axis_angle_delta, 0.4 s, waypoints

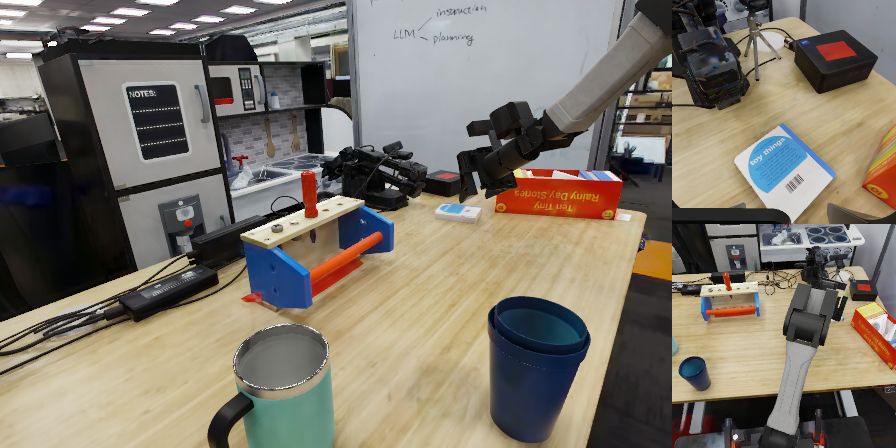R 528 -271 67, 70 -46 -54, -55 -84 1, 71. Camera 238 587 342, 61 -71 -36, -77 -64 -5

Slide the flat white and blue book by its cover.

position: 6.9 -3.6 -1.4; rotation: -0.44 -0.87 0.22 3.3; gripper: 7.0
